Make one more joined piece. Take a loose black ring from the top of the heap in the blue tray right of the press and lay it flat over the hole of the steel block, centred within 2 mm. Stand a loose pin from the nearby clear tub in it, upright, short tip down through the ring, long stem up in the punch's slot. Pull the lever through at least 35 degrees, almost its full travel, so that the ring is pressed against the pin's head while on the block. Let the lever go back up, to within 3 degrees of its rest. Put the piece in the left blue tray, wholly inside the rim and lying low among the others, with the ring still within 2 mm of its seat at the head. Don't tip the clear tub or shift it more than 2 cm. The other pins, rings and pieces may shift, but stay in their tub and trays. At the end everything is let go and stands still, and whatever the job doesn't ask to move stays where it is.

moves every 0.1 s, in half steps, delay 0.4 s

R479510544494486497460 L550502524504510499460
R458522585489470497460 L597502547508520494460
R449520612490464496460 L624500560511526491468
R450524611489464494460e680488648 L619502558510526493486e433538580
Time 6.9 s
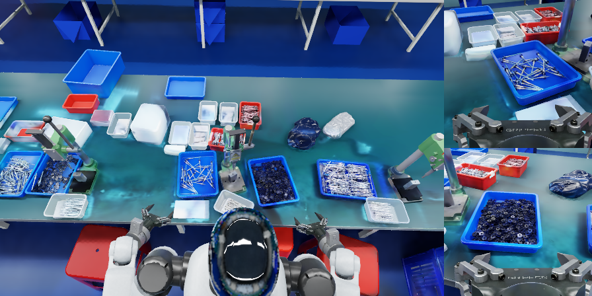C555 R598780355483556581597497522102e590745212 L431778362528555579594500467102e418736216

R449524609489464494461e687444664 L621504557510526493500e430538591
R456532605486464492473 L621506557508526494500
R460538598487468493488 L619506558508524494500
R464538594489472494500e557474659 L618506560510524493500
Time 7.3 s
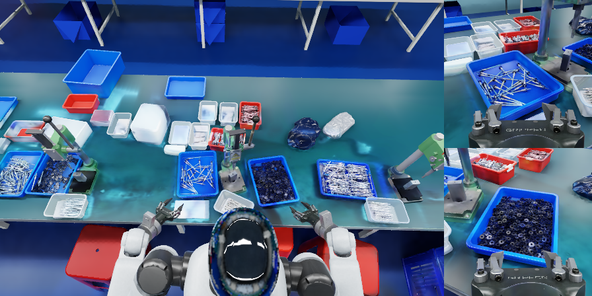C555 R588784374467562571590498543051e612747232 L453778373542548577588499452062e411743227

R474548567493482496500e529486610 L612508554510524493500e480546612
R488554544497492497500 L608508553508522494500e486538612
R490548518 L577508539506516497500
R492530511 L548506525504510499500
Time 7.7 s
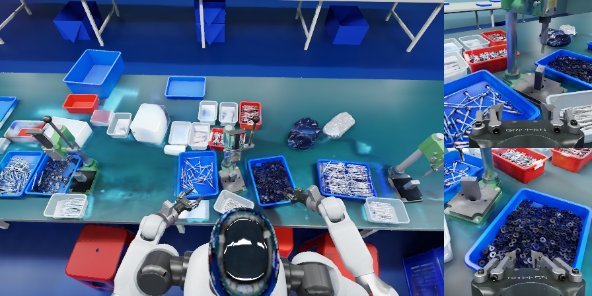C555 R578791393454569556578500563024e634742261 L477779385557541571578499437061e403753246

R497512506e507490510 L520506511
R500504503e510486507 L507502504
R504500501
hold
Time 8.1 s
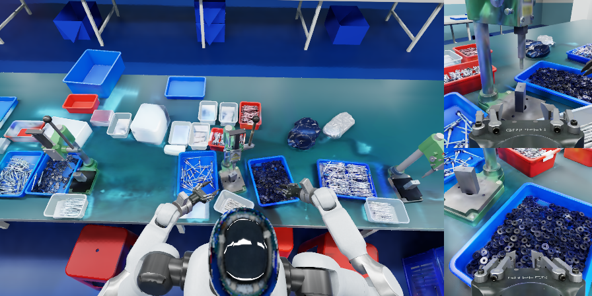C555 R576799399453571553575500566024e637741273 L493780393566536566570500429061e402759262

hold
hold
R494518514
R488536524
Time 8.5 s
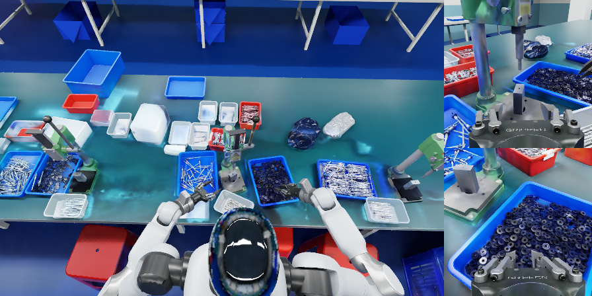C555 R575800399453570553575500566024e637741274 L494780393567535565570500428061e402760264

R486538520
R492530511e500500517
R499518507e509488514
R501512501
R501504501
R501504499
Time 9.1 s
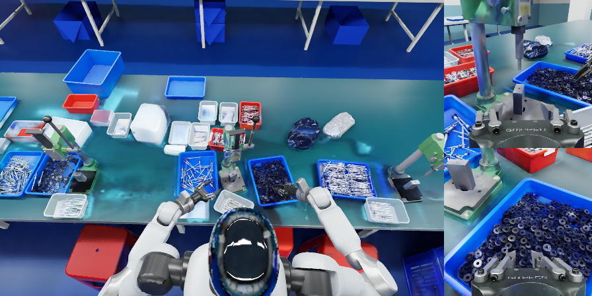C555 R573806403453570554575500566024e635744277 L494780393567535565570500428061e402760264

R501504499
R501504499
R501504499
R501504499
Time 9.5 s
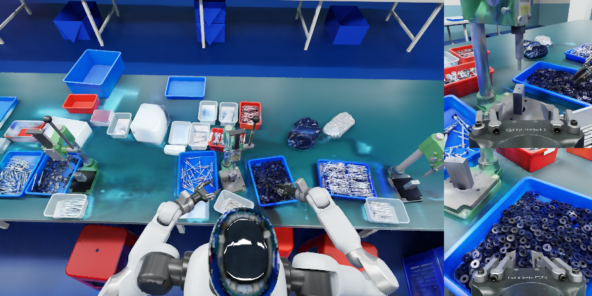C555 R573807403453570554575500566024e636743278 L494780393567535565570500428061e402760264

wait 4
R501502499500500500485
R501502499500500500485
R500502497499500499490
Re506490503
R492468500e513480507
R483436500
R446402509504498501506
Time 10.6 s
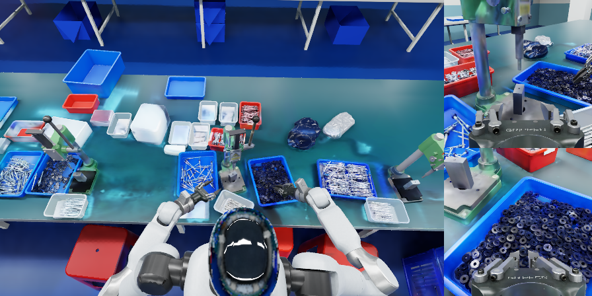C555 R573807403453570554575500566014e636742278 L494780393567535565570500428061e402760264

R418390515
R381414518506496503500e538410590
R377450514503492497500e521422607
R361478510501490499500
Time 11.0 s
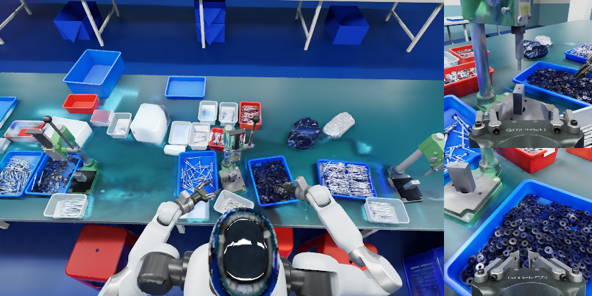C555 R571799403455572553576500565014e639737283 L494780393567535565570500428061e402760264

R359486515503492500500
R360492511501494501500e460498606
R369492511501494501500e453498602
R404490512503494500500
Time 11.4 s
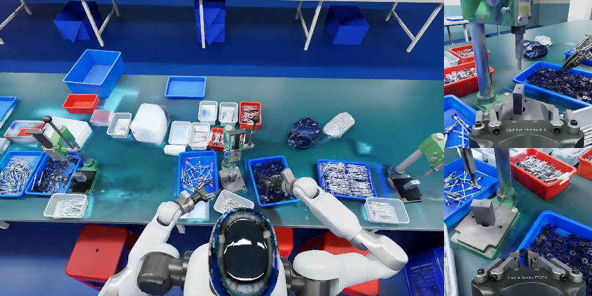C555 R548788407454571553576500566014e640728299 L494780393567535565570500428061e402760264

R434492508
R470494505
R486494500e497488514
R496494501e503484508
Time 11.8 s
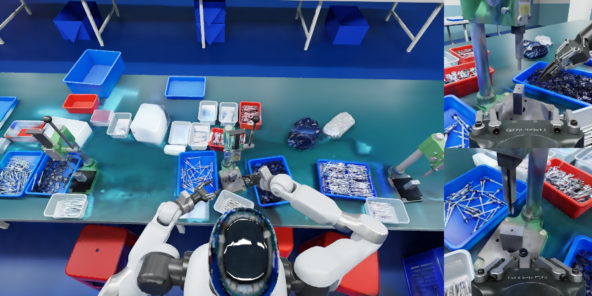C555 R524788409452571552573500568014e634728315 L494780393567535565570500428061e402760264

R497492503
R496492501
R496492501
R496494499
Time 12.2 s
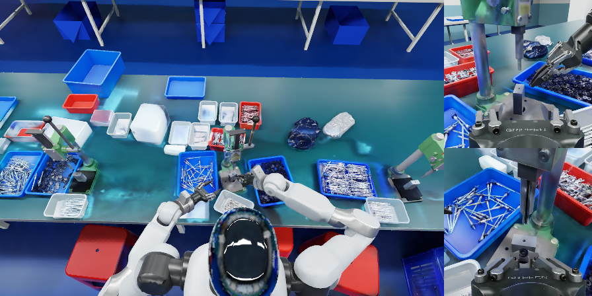C555 R520789409452571552573500568014e631729320 L494780393567535565570500428061e402760264

R496494499
R497496500
hold
hold
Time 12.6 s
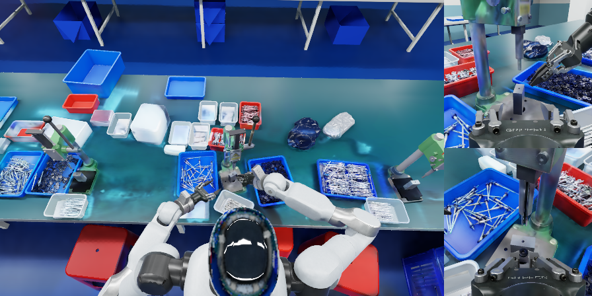C555 R520788409452571552573500568014e631728320 L494780393567535565570500428060e402760264

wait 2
R485504519
R471508538
R475516534
R489522520e489476531
R499520507e500462525
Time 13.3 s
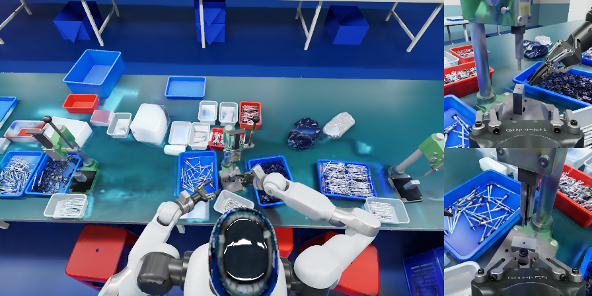C555 R519788410451570552573500568014e630728322 L494780393567535565570500428061e402760264

R504512504
R504506501
R503504500
R503502503
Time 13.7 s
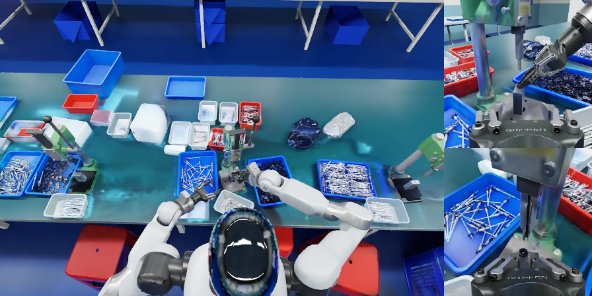C555 R515791415451570552573500568014e627727327 L494780393567535565570500428061e402760264

R501502501
hold
hold
hold
hold
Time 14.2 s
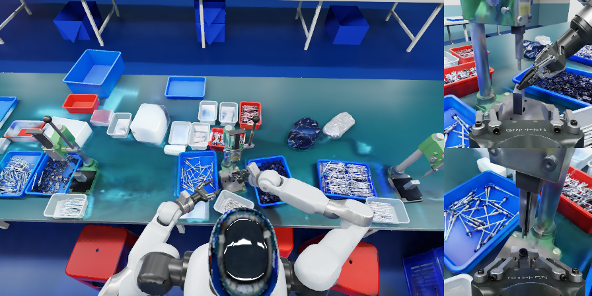C555 R516791415452570552573500568014e627725328 L494780393567535565570500428061e402760264

hold
hold
R500502500500500500514
R500502500500500500511
R500502500500500500508
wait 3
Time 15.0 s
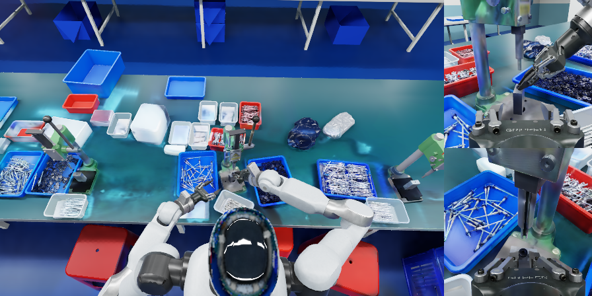C555 R516791415452570552573500568023e627725328 L494780393567535565570500428060e402760264

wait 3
R514476483501494493500
R528452469503486489500
R532438459517464474491
R531440452528446463491e538394495
R511462452532438462493e523392508
R498476465534436463500
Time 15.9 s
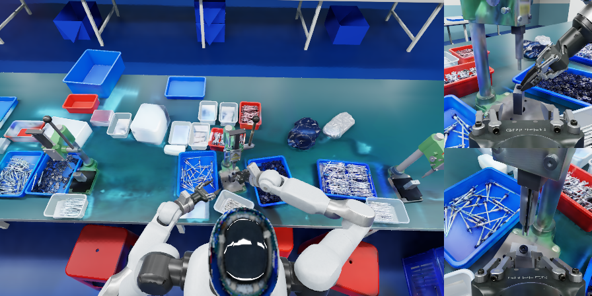C555 R518788411452572550570497572024e629720327 L494780393567535565570500428060e402760264

R491492463532436464500
R487490468534434466500
R486492463532434464500
R486490466532436464500
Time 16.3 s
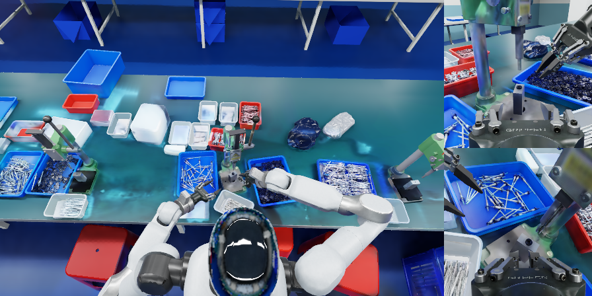C555 R522782403452575545529465589015e634704327 L494780393567535565570500428060e402760264

R484490465531434466500
R484490465532434464500
R486494466534434466500
R483498461532432467500e483466514
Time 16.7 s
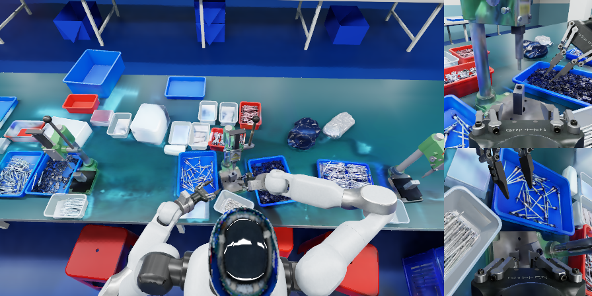C555 R519781397451577541476444579015e632692331 L494780393567535565570500428060e402760264

R487506462532432470500e486476511
R483510461531432471500
R484518459531432471500
R484520459531430474500
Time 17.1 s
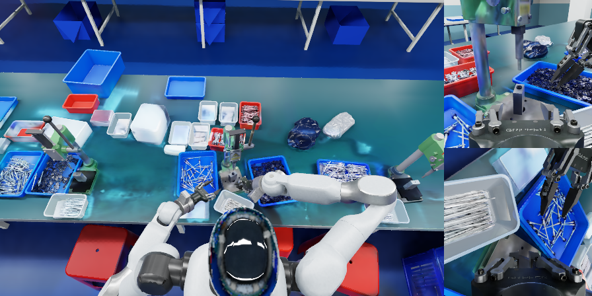C555 R517781390453581536431441541015e628682335 L494780393567535565570500428060e402760264

R485524458531430474500e482490516
R485524461529430473500e479494519
R484526456528430474500
R484526456528430474500
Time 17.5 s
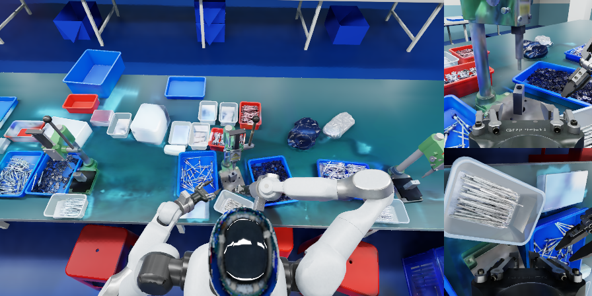C555 R514785383453582532412454488015e624677338 L494780393567535565570500428060e402760264

R487524459528434474500
R486520463527436476500
R490514470520454483500e475494517
R493508479513472490500e487502510
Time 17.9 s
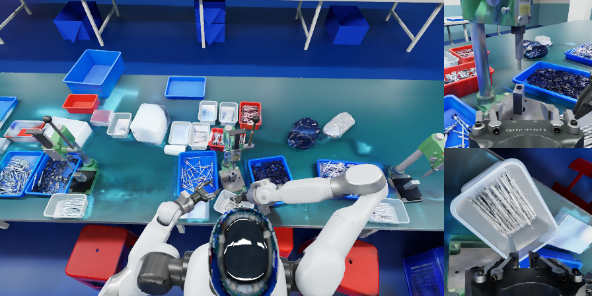C555 R512790376454585527425479437015e618674343 L494780393567535565570500428060e402760264

R494504486504488496500
R497500492
R499498496
R497496497
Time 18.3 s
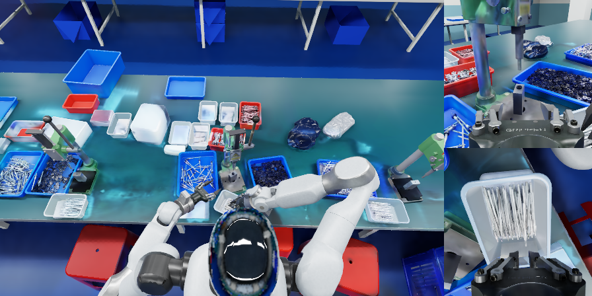C555 R510794371457587525449500414015e612671347 L494780393567535565570500428060e402760264

R497496497
R497496497
R499496499
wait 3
R490524507
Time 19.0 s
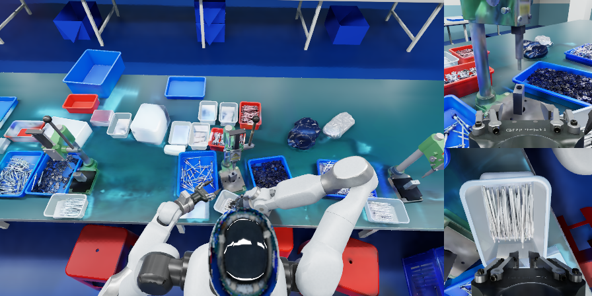C555 R510794370457587524450500413015e611672348 L494780393567535565570500428060e402760264

R480548512500498500500
R482556513
R487550510
R492540509
R494534506
R497524506e499526504
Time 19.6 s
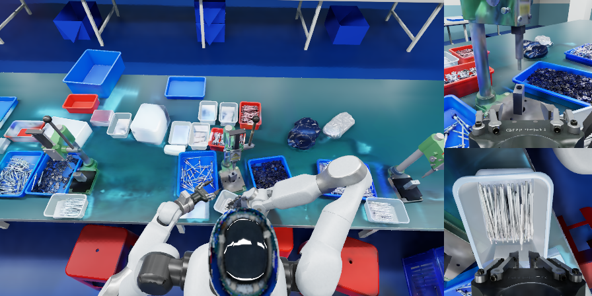C555 R507800371457587524451500413015e608676350 L494780393567535565570500428060e402760264

R500518503e501522501
R501510504
R501508504
R501504504
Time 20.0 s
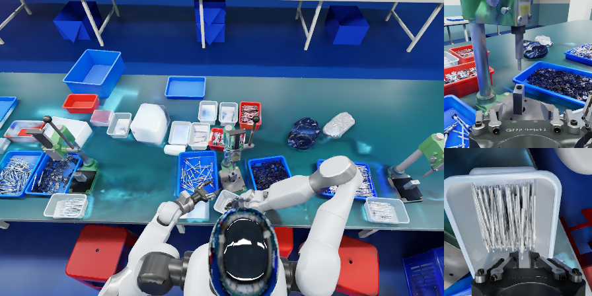C555 R505807372457587524452500412015e605681353 L494780393567535565570500428060e402760264

R503504503
R503504503
R503504503
R501504501
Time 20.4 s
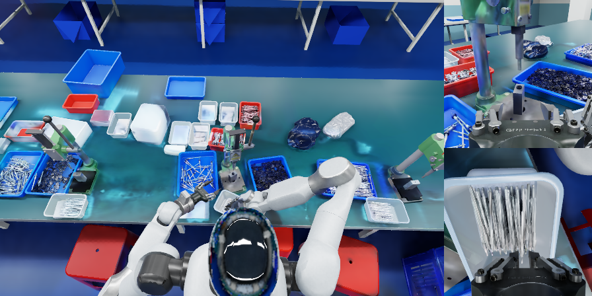C555 R505808372456587524451500413015e605683353 L494780393567535565570500428060e402760264

R501504501
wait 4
R501502501
R503500503
R503500503500500500486
R501500501500500500486
R500500500500500500492
R500500500500500500495
R500500500500498500495
R500500500500498500495
hold
